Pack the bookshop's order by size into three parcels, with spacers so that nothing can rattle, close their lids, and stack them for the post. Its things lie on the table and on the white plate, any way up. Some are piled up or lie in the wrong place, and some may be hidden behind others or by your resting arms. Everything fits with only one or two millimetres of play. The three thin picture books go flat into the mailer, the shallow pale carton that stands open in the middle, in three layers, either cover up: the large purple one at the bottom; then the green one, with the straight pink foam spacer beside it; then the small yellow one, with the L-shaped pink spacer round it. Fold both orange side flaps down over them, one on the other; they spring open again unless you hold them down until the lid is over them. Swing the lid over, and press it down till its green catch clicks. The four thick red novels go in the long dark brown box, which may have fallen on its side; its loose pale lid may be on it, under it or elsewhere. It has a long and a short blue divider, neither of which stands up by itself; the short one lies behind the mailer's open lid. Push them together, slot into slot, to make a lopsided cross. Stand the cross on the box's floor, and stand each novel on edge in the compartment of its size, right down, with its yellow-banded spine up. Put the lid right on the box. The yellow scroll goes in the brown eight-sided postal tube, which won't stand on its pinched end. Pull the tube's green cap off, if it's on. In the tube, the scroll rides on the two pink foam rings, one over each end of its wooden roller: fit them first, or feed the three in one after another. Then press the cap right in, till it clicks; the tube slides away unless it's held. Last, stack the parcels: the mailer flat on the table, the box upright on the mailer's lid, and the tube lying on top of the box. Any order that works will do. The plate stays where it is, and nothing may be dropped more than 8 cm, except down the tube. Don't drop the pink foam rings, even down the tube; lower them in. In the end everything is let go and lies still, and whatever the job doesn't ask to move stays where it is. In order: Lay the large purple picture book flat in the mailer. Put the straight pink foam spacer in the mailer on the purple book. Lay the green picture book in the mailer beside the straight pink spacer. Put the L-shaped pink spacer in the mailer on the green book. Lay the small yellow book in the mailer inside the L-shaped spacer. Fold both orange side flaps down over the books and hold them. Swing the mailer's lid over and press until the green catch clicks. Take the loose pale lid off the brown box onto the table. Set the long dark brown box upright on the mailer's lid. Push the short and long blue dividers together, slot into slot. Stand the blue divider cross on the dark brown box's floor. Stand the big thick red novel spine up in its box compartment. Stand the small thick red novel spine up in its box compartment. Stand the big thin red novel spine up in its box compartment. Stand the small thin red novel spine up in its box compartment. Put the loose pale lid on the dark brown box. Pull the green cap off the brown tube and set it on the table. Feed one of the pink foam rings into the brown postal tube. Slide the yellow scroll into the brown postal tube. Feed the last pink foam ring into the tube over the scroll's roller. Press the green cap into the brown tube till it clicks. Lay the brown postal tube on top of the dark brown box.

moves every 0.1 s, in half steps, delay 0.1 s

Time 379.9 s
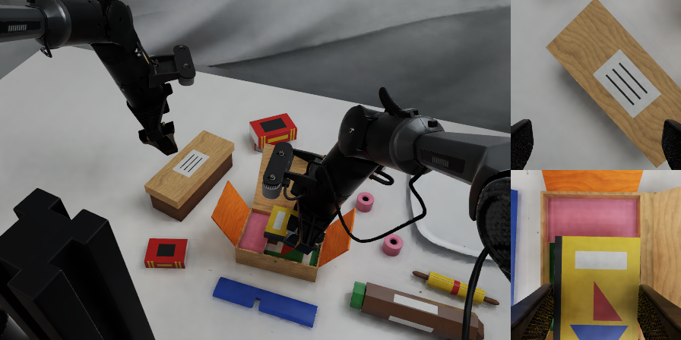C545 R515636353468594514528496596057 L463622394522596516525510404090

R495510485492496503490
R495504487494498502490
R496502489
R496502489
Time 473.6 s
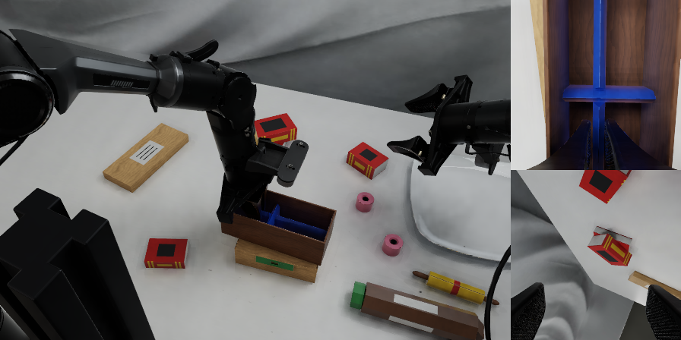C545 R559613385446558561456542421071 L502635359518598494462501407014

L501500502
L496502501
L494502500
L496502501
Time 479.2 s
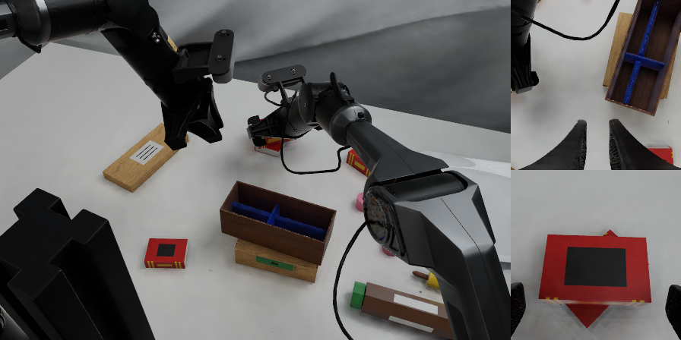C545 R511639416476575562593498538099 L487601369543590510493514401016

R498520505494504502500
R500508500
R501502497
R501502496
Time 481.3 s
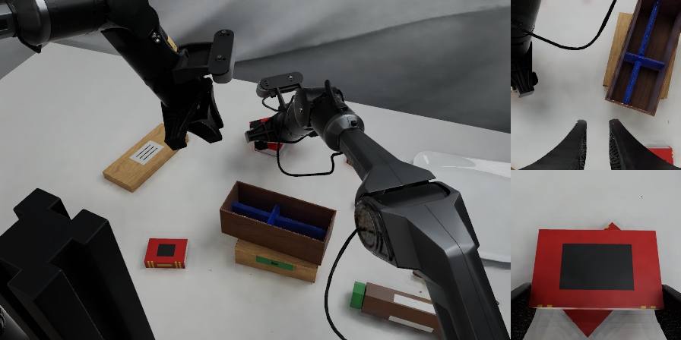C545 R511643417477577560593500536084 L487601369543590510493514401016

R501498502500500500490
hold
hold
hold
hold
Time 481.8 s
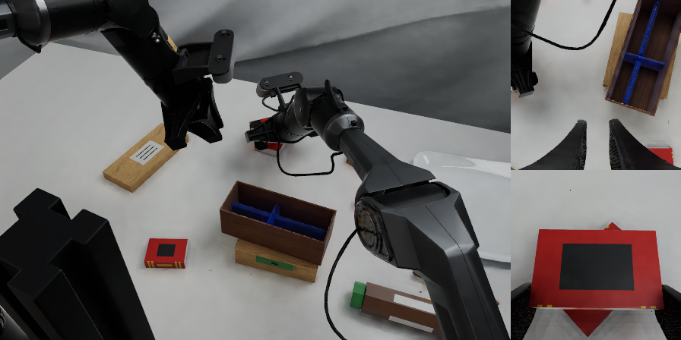C545 R511643417477577559593500536084 L487601369543590510493514401016

R500486500 L487500513498494501500
R500470500502498499490 L477500525498488501500
R493426492508492493490 L449500549498478501500
R487384486516486486490 L427500565498470501500
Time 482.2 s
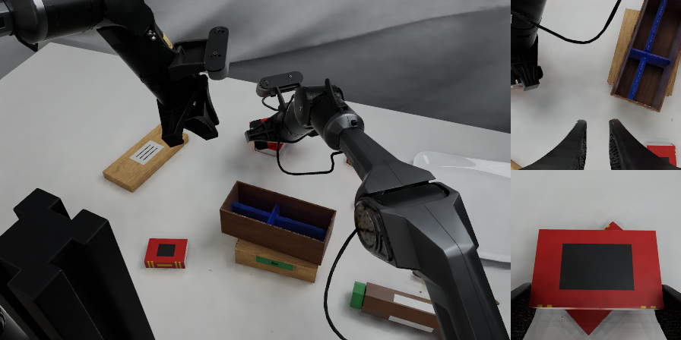C545 R511643416477578559593500536084 L484601371543590512497514401016

R480352471522478478490 L411500573498464501500
R474342460524472473490 L404500573500464500500
R471374440520462459490 L400500566500464500500
R473410427515458451490 L397500563498464501500
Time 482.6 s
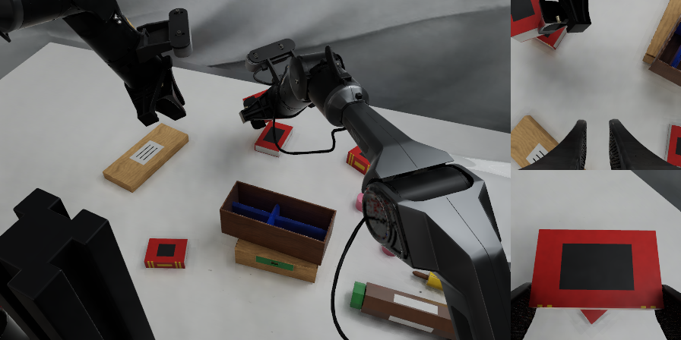C545 R508622412479574564588486546084 L470601383540589520517514402016

R479444419508456442490 L394500555498464501500
R482464415505454439490 L394500549500464500500
R491472417505454439490 L407500538500470500500
R495474417505454439490 L421500529498474501500
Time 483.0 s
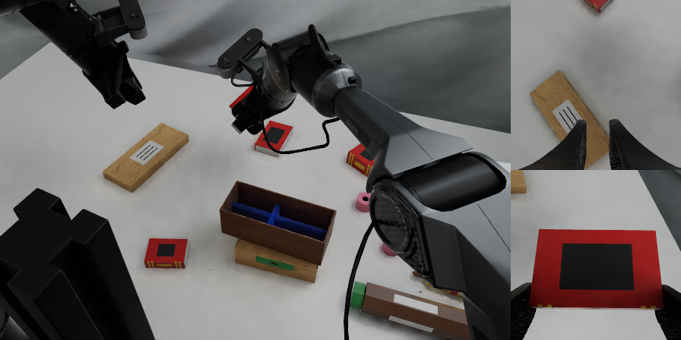C545 R503612399485577562566461564084 L452601392536589528537514408016

R500476420505456439490 L445500519500482500500
R503476421505456439490 L463500510500488500500
R506478424505454441490 L480500505
R510482425505454439490 L492500503
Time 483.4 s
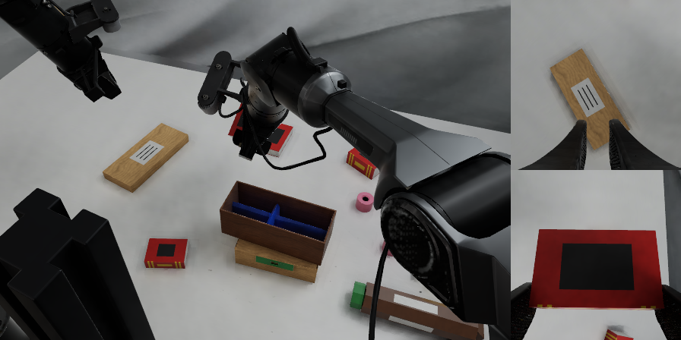C545 R502609386495579561532443576084 L443601395533589531546514412016

R515482427505454439490
R517482427503456440490
R520482430503456440490
R523484431503456440490
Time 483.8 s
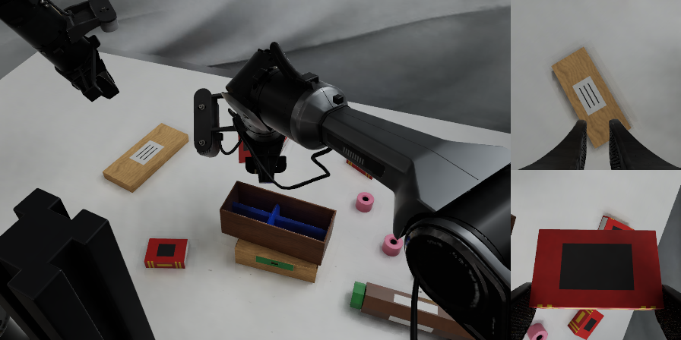C545 R503607374504578562492438578084 L442601395533589531546514412016

R525484432504456437490
R529486435504456437490
R532486438502456438490
R532488440502456438490
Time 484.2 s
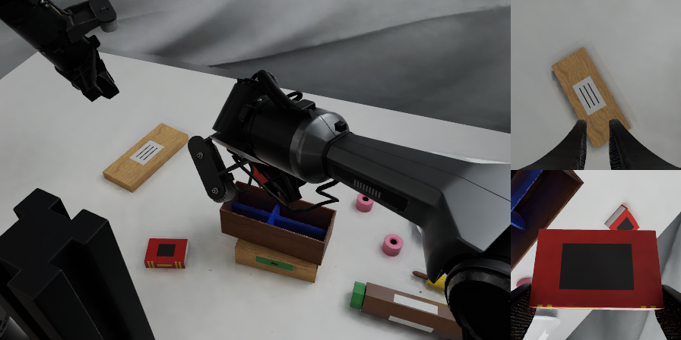C545 R506605363513574566454446570084 L442601395533589531546514412016

R534492444501458436490
R533496447501458436490
R532512451499460435490
R531526456494462434490
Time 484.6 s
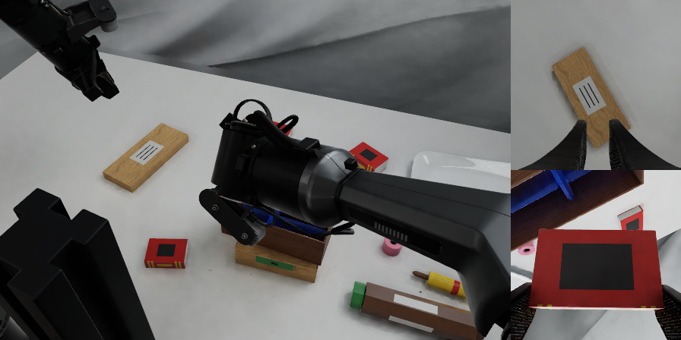C545 R509605354519569570424465554084 L442601395533589531547514413016

R528536465493470441490
R526542472491476450490
R521532480492484465490
R518528485495488472490
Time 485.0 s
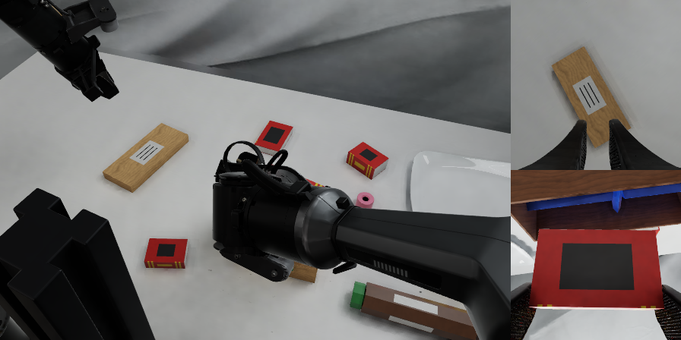C545 R512610349525565572409490541084 L442601395532589531547514413016

R516518490495494480490
R513512494497498484490
R511508496498500488490
R511508496499500490490
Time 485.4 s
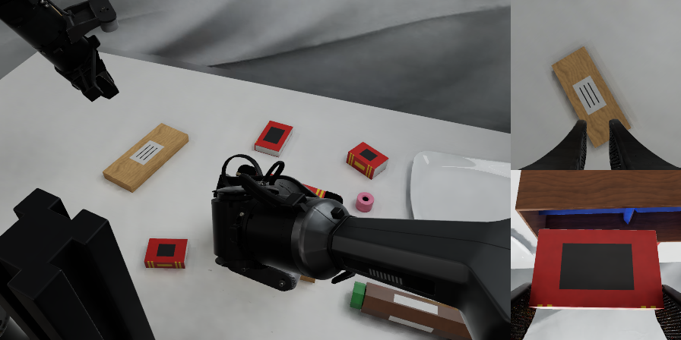C545 R513612348526565571407496537084 L442601395532589531547514413016

R512506498499500492490
R512506498499500492490
R511506496497500492490
R508506497498500494490
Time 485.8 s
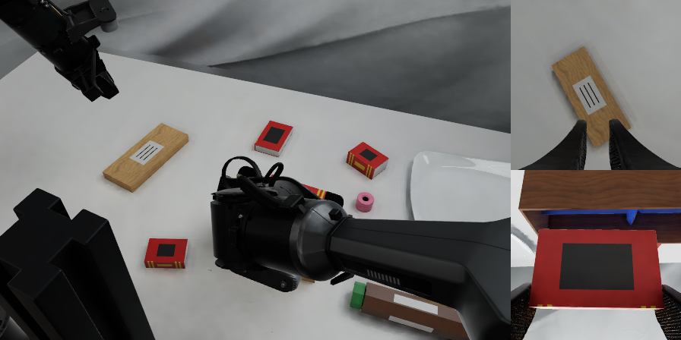C545 R513613348527564572407498537084 L442601395532589531547514413016

R504502499
hold
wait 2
R500516500
R498532501
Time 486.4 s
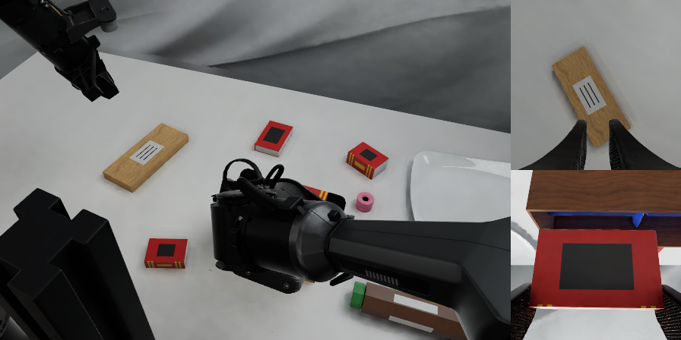C545 R514613347529564571407501537084 L442601395532589531547514413016

R499536496
R497532492
R496528493
R496528495
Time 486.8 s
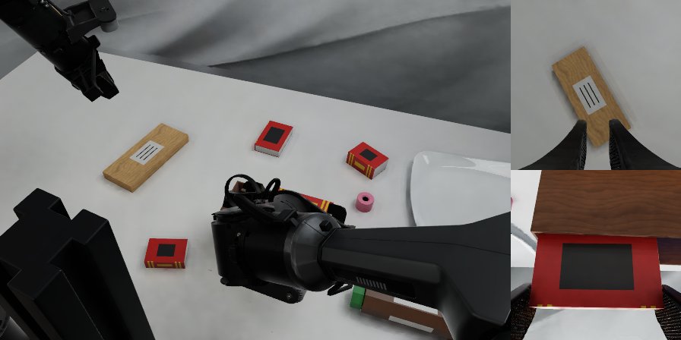C545 R515618346530564571407503537084 L442601395532589531547514413016

R495524498
R494522500
R494522500
R494522500
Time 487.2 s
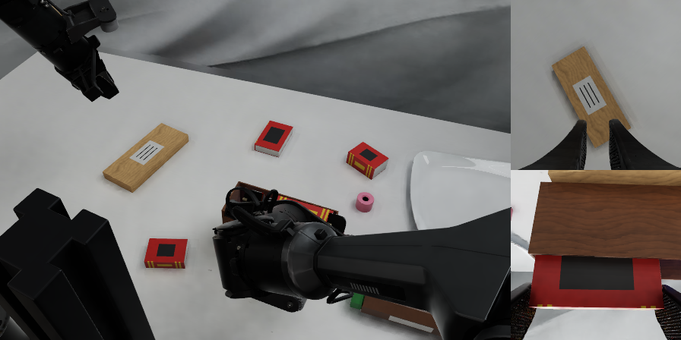C545 R516622346530564571407503537084 L442601395532589531547514413016

R494522500
R494518500
R494512500
R494506500
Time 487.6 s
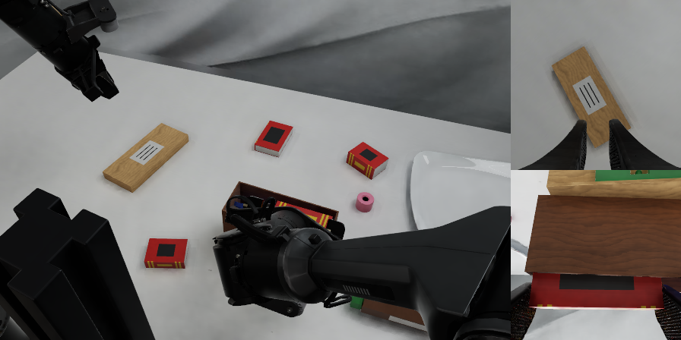C545 R516625346530564571407503537084 L442601395532589531547514413016

R494504500
R494504500
R494504500
R496502501
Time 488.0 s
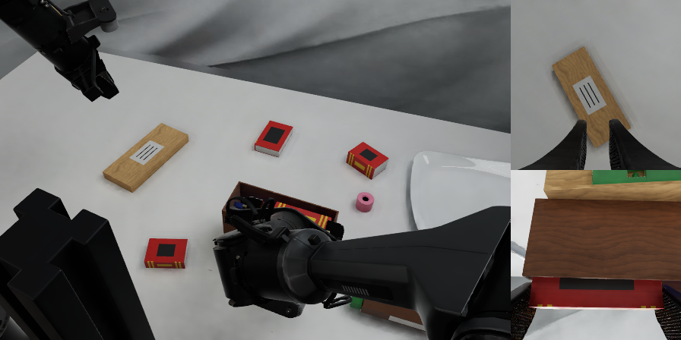C545 R515625346529564571407501537084 L442601395532589531547514413016

hold
hold
hold
R498500501501500502514
R498500501501500502510
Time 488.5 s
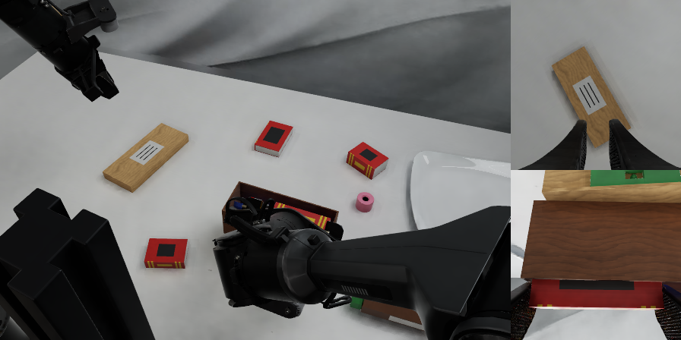C545 R515625346529564571407501537085 L442601395532589531547514413016

R500500500500500500506
hold
hold
hold
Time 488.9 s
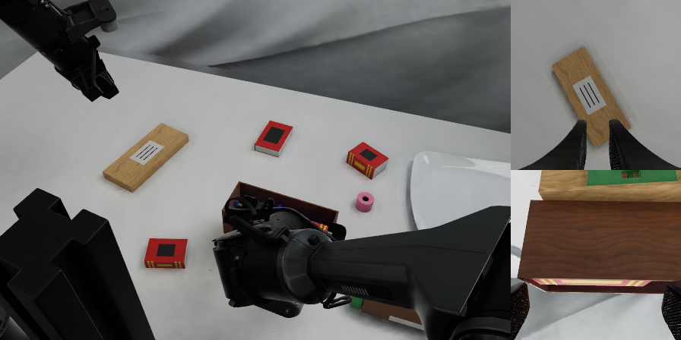C545 R515625346529564571407500537094 L442601395532589531547514413016

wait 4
R502488499
R503474501
R504450505504506507500
R504428511509512514500
R505424521517524530500
R508430529523534543500
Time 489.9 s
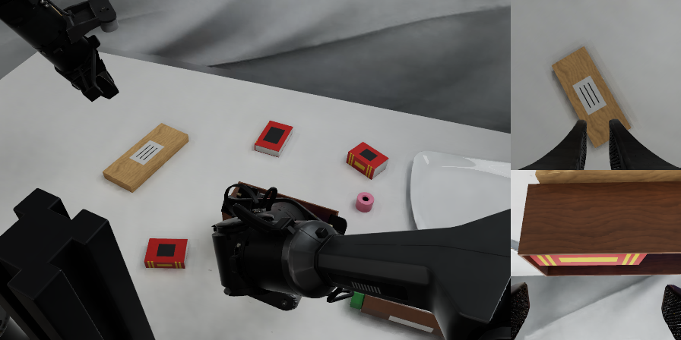C545 R514619347528564572408496539094 L442601395532589531547514413016

R512450534526544550500
R512462536524550553500
R514472540524552553500
R515482539522552552500
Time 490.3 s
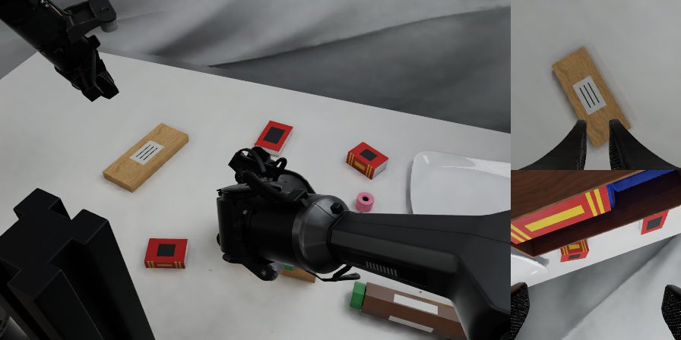C545 R514612352527562573423468556094 L442601395532589531547514413016

R516492541521552550500
R518496540521552550500
R518496540524552551500
R518498540524552551500
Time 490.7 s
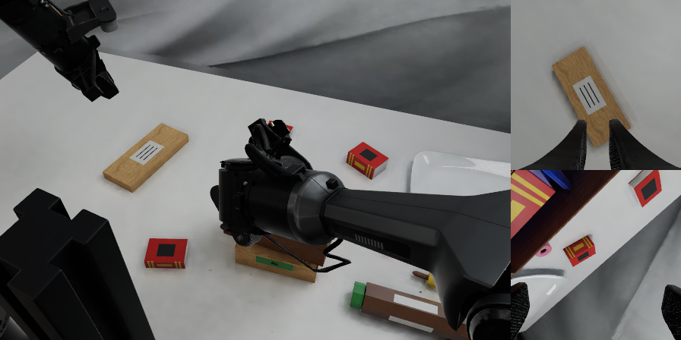C545 R516610358531562573453443568094 L442601395532589531547514413016

R521500542526552550500
R521500542525552549500
R522502541525552549500
R523500543525552549500
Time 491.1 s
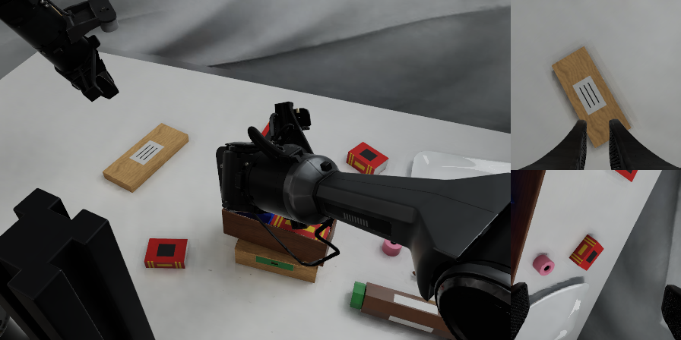C545 R518611365534561571490427567094 L442601395532589531547514413016

R525502542526554550495
R526504540528554550495
R528506539527554548500
R528506539529552547500
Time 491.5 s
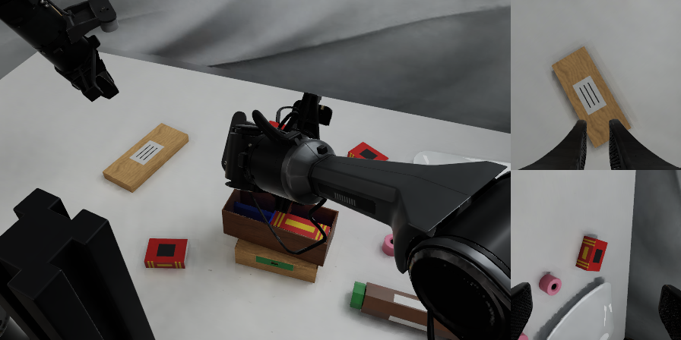C545 R521612371538561569528421554089 L442601395532589531547514413016

R531506540529552547500
R531506540529554547500
R531508540531554547500
R533510540531554547500
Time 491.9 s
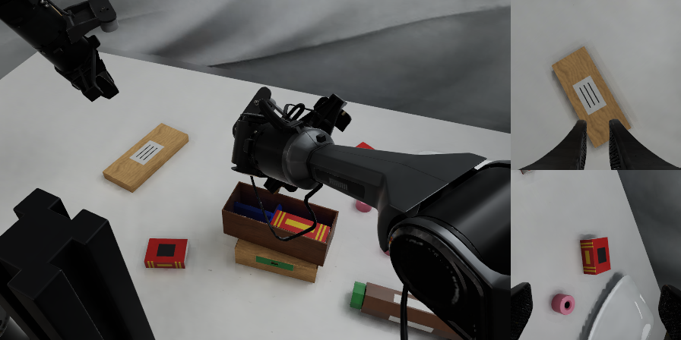C545 R525614377542561567560426530089 L442601395532589531547514413016

R534512537532552544500
R536512538532552544500
R538514538532554544500
R538514538532554544500
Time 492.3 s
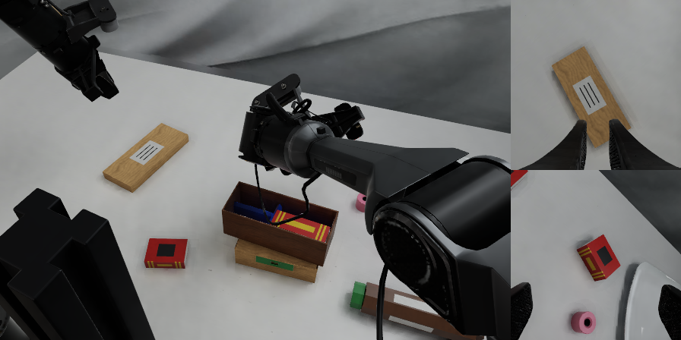C545 R530617383546561565580441499089 L442601395532589531547514413016

R539518535534554543500
R541520535534554543500
R543526534533554542500
R546530535533554542500
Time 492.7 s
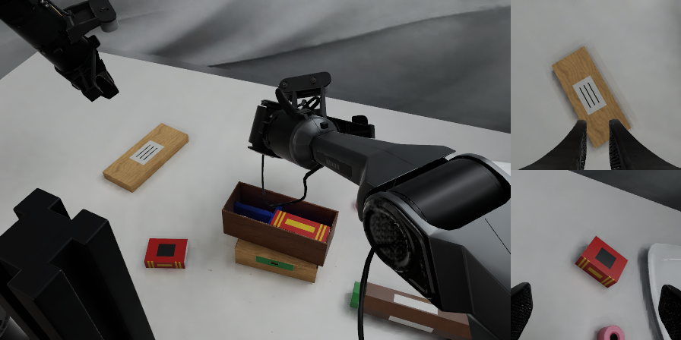C545 R535621389550561561587464466089 L442601395532589531547514413016

R547544533532554538500
R546560531531556536500
R542568524524548528500
R536572519518540521500
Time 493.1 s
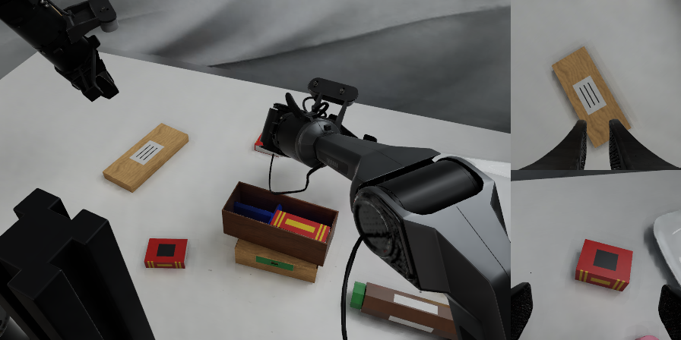C545 R542630394554562556577489438089 L442601395532589531547514413016

R527552512511528515500
R522534507508520510500
R515512506506512504500
R510498505505506502500
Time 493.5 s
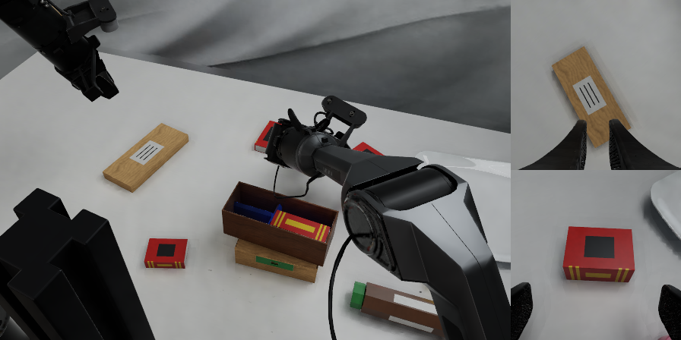C545 R545640395557564551568498427089 L442601395532589531547514413016

R510494503
R510492503
R510492503
R510492503
